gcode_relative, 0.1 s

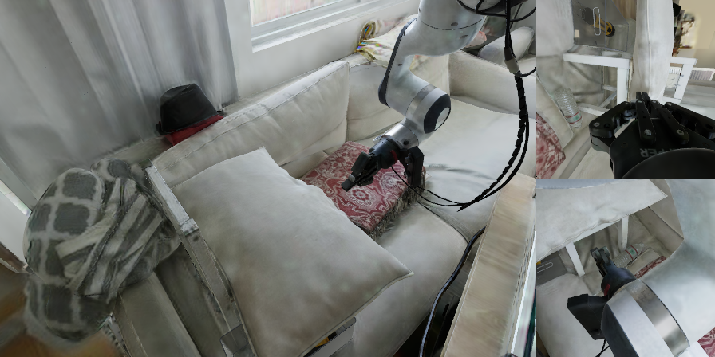R 470 -8 348, 29 90 -34, 10 32 94, 7. Camera 253 535 925, 49 -52 -69, -77 -64 -6

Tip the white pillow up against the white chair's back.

G91 G1 X2.6 Y5.3 Z-9.7 A1.4 B-0.2 C0.2 S0.4
